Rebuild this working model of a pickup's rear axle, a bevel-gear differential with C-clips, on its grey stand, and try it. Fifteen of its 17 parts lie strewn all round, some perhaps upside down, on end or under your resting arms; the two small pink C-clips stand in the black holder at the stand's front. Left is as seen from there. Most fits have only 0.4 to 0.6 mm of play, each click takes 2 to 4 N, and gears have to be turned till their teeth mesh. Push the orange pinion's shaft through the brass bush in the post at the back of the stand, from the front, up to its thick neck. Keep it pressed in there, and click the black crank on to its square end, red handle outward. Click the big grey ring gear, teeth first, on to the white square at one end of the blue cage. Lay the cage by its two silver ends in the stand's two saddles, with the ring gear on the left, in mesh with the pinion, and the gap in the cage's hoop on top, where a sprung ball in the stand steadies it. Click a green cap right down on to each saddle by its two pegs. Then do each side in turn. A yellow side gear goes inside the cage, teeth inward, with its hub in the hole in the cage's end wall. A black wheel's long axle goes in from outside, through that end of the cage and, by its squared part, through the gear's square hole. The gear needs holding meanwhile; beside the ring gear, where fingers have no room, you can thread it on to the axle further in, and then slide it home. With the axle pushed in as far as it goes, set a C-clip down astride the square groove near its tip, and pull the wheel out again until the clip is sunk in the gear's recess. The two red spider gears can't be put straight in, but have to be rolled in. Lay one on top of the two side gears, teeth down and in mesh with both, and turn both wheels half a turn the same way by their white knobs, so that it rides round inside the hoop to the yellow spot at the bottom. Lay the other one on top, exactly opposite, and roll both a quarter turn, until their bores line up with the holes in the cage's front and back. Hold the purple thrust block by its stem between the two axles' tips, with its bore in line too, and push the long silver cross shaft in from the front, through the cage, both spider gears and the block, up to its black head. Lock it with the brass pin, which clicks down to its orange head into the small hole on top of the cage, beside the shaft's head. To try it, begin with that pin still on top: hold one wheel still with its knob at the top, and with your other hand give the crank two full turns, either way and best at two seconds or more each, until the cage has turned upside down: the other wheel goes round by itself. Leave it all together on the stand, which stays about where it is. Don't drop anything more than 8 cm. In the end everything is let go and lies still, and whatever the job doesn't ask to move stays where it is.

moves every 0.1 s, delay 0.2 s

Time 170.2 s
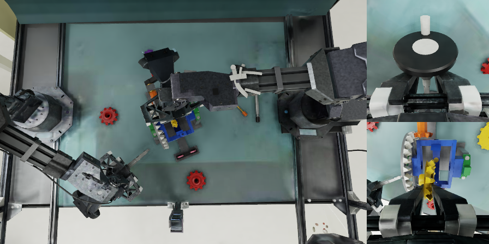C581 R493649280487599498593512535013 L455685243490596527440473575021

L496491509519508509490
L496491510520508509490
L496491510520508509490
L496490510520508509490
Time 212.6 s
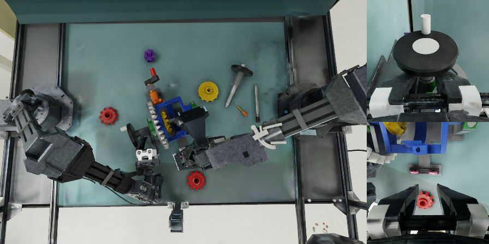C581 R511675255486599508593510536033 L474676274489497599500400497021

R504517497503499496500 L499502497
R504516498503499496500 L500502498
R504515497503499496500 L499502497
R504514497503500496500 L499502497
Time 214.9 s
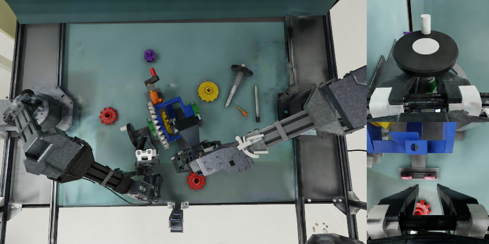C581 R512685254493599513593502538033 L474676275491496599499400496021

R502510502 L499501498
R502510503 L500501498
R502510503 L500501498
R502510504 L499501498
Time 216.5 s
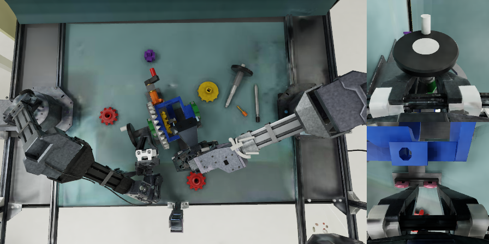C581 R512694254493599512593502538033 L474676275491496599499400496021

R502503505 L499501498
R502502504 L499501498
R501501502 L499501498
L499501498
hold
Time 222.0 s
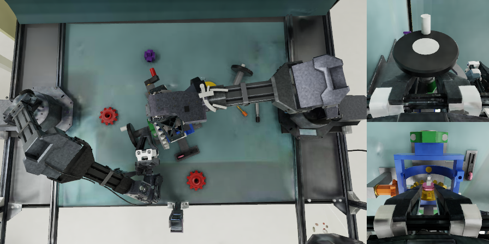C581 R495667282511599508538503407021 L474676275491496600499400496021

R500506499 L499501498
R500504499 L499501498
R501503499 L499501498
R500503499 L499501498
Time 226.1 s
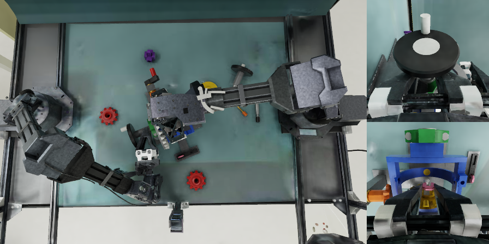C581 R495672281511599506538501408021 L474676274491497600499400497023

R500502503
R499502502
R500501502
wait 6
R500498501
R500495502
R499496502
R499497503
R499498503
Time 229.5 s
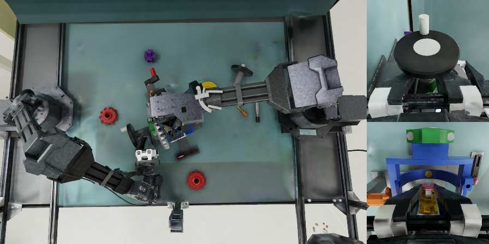C581 R495675282511599505538501408021 L474676274491497600499400497023

R499500500
hold
R500499499501499500514
R499499500501499500510
R499500499500499500505
R500499497
R499497497
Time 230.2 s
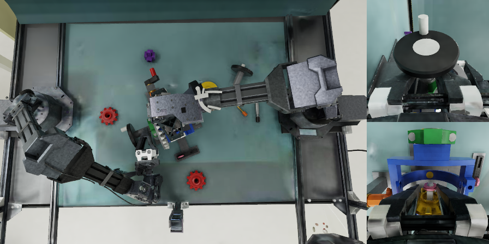C581 R495676283512599507538502408030 L473676274491497600499400497023

R499497497
R499498498
R499498498
R499498499
R499498500
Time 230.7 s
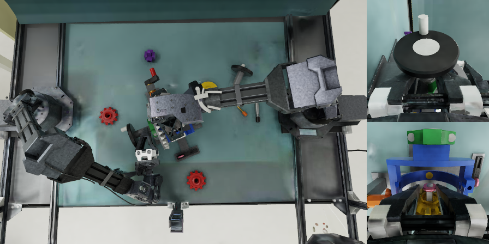C581 R494676282512599506538501408030 L473676274491497600499400497023

R499498499
R499498499
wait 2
R501488499
R501477499 L500499500
R500469500 L500499500501500500495
R500467499 L500499501501500500495
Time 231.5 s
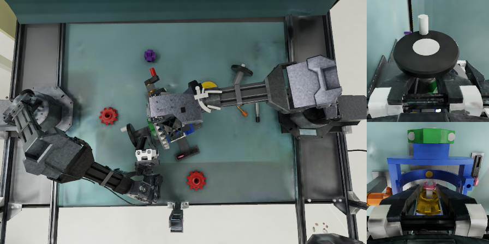C581 R495673282513599506538501408030 L473676274491497600499400497023

R500472499 L500500501500500500494
R500482500 L500500501500500500495
R500489500 L500500501500500500495
R500493499 L497499499500500500507
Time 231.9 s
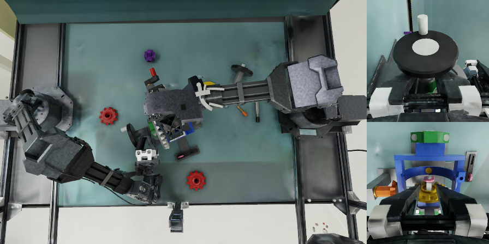C581 R494666282513599506538501408030 L473676274491497600499400497021

R500493500 L493500498
R500493500 L490500497
R500493500 L488500496
R500495500 L491500497
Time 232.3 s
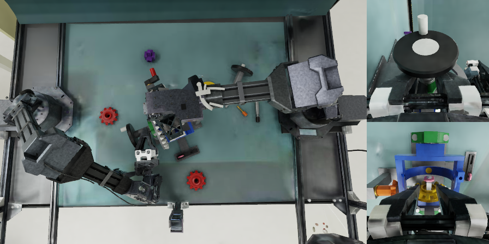C581 R494665282513599506538501408030 L472676274491497600498400497021

R500496500 L493499497
L493500498
L492500498
L492500497
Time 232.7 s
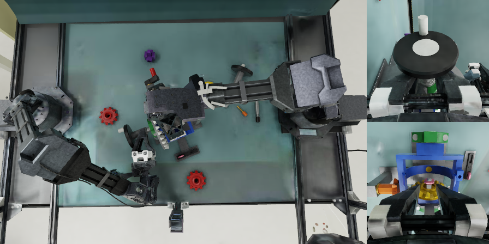C581 R494664282512599506538501408030 L471676273491497600498400497021

L491500497
L491500497
L491500497
L491500497
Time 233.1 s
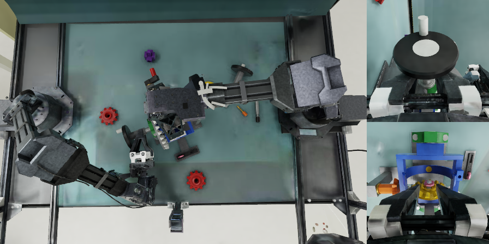C581 R494664282512599506538501408030 L469676273491497600498400497021

L493500497
L494500498
L495500498
L495500498
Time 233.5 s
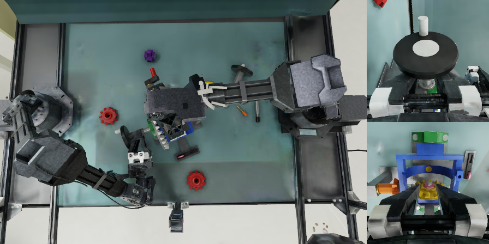C581 R494664282512599506538501408030 L468676273491497600498400497021

L495500498
L495500499
L495500498
L495500498
L495500498
L495500498
L495500498
L495500499
L495500498
L495499498
L496497497
L493498497
L491498496
L492498496
L495498497
L495498497
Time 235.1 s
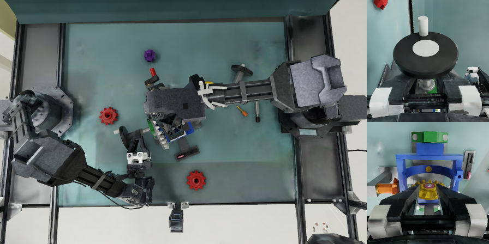C581 R494664282512599506539501408030 L467676272491497600498400497021

L495498497
L495498497
L495498497
L495498497
L495498497
L497498499
L500499500
L500499501
L500498501501500500514
L500498501501500500514
L500498501501500500509
L500498501
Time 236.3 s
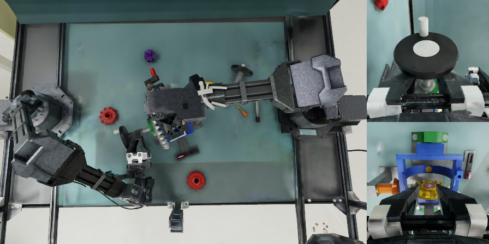C581 R494664282512599506539501408030 L467677272491498600499400498033

L500498501
L500498501
L500498500
hold
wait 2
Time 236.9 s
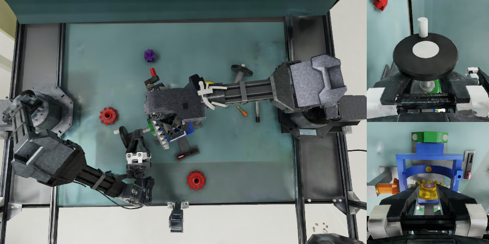C581 R494664282512599506539501408030 L467676272491497600499400497034

hold
L502500491
L502500480
L503502473
L503504474
L503504479
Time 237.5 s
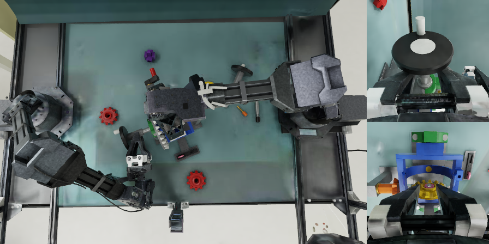C581 R494664282512599506539501408030 L468675267491496600498400496034

L501504487
L501503490
L502503490
L502504489
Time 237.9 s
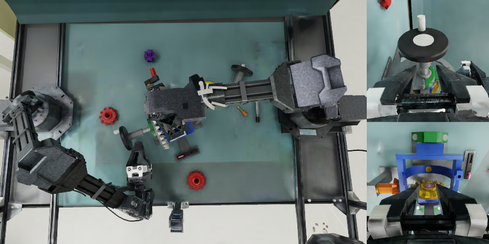C581 R494664282512599506539501408030 L468676262491496600498400496034

L502503489
L501503489
L501503489
L501503491
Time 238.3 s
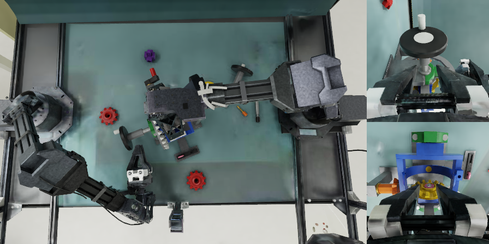C581 R494664282512599506539501408030 L468676259491496600498400496034

L501503494
L501503497
L501503497
L501503498
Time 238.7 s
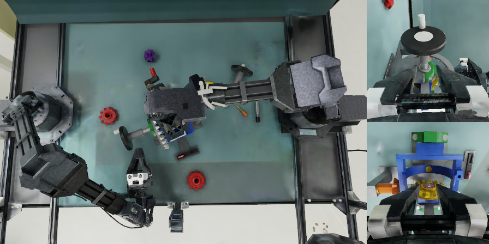C581 R494664282512599506539501408030 L468676258491496600498400496034

L501503498
L501503498
L500502498
hold
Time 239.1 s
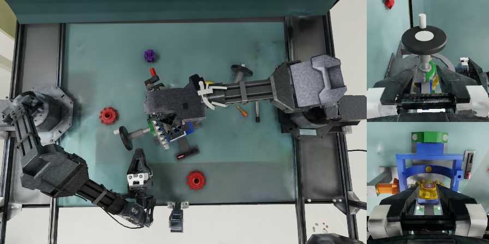C581 R494664282512599506539501408030 L468676257491497600498400496034

hold
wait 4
R510493509500496501500 L500495505498499495500
R520488518499491502500 L500490509495499490500
R526482525499489503500 L500484513493499487500
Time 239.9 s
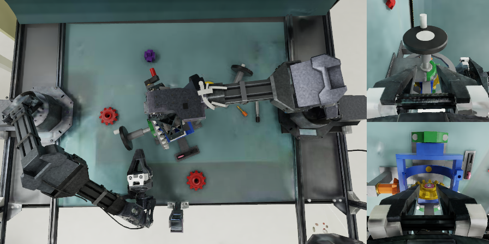C581 R496663283511599506543501410030 L468677257491498600496400498034

R518489522500494502500 L501485512495499490500
R520497522500493501500 L500485513495497490500
R525503525499489501500 L500484514494497488500
R528503528499487502500 L500482516493497486500
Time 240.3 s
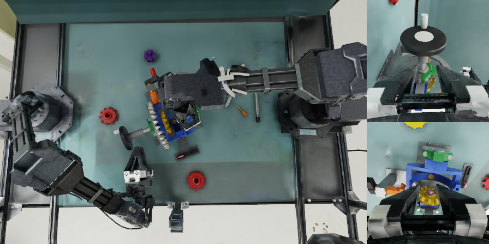C581 R503658289507600506552502414030 L468674259491504599485401503034

R527511530499489502510 L500482516493497485500
R526522528498489501510 L500483516493496485500
R525528527498489501506 L500483515492496485500
R523533524498491501500 L499483515493496486500
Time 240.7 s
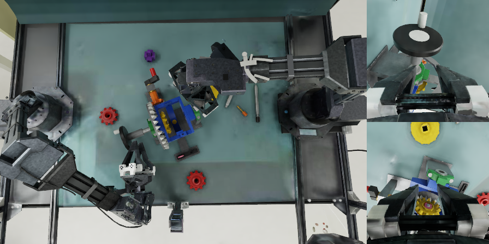C581 R512660298503600505566502425039 L468669263490514599469405510034

R521536522499492501500 L499484515493495486500
R520538520499492501500 L499485515493495486500
R514528513499495500500 L499489512495496490500
R514528513499496499500 L499489512495496490500
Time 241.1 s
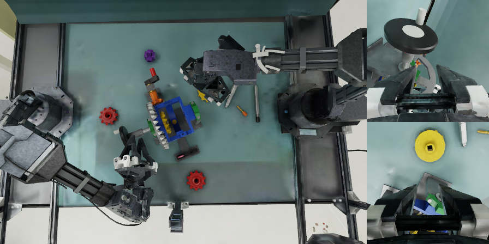C581 R520671306500600504575503434039 L468664267488525596453413516034

R515533515499495499500 L499488512495496488500
R518539518498494500500 L500486514494495486500
R514530514499496499500 L499489511495496490500
R508518507 L499487513494494488500
